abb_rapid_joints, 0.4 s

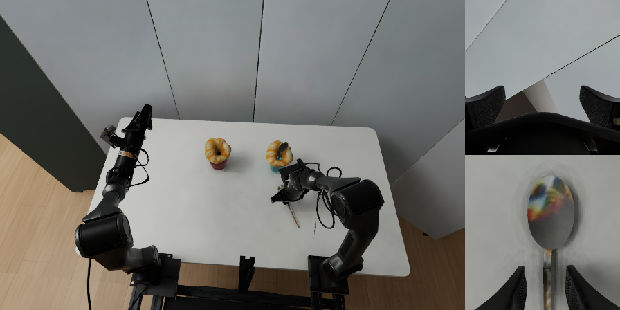R joints 28 105 -44 -3 30 6, 265 -183 35, 7 3 -100, 36 -93 0, 31. L joints 22 81 -36 33 -65 -79, 401 316 379, 94 -21 28, 35 54 -76, 99. Camera -153 8 1054, 51 3 -86, 3 -100 -1
T_ROB_R: MoveAbsJ [27.6,105.0,-44.5,-3.2,30.0,6.2], vmax, fine, tool0;
T_ROB_R: g_MoveTo 30.7;
T_ROB_L: MoveAbsJ [21.6,81.1,-35.8,33.0,-65.0,-78.8], vmax, fine, tool0;
T_ROB_L: g_MoveTo 99.4;

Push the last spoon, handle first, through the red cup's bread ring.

T_ROB_R: MoveAbsJ [27.7,107.4,-43.5,-4.1,26.5,7.3], vmax, fine, tool0;
T_ROB_R: g_MoveTo 30.4;
T_ROB_L: g_MoveTo 99.8;
